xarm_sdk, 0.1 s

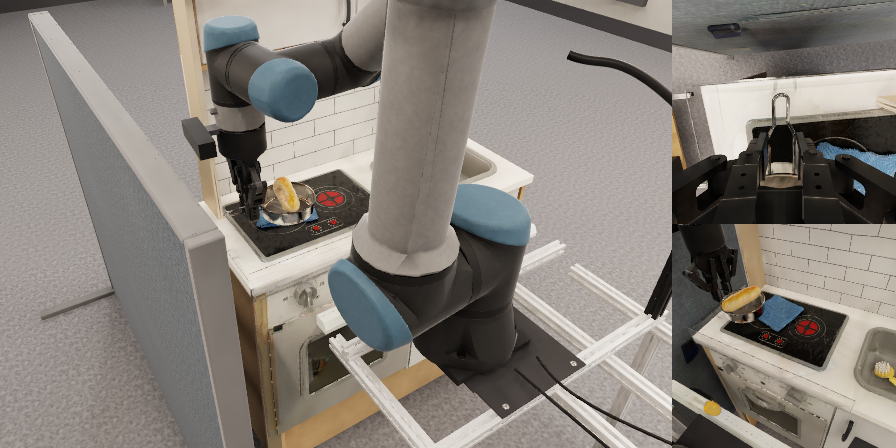R 349 163 154, -1 0 -100, 100 -9 -1, 21. Camera -386 464 692, 68 -44 -59, -54 -84 0
arm.set_servo_cartesian([349.0, 163.0, 154.2, -179.6, 0.3, 84.7])
arm.set_gripper_position(209)

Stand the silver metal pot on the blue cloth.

arm.set_servo_cartesian([350.4, 162.3, 157.4, -180.0, 0.0, 84.9])
arm.set_gripper_position(0)
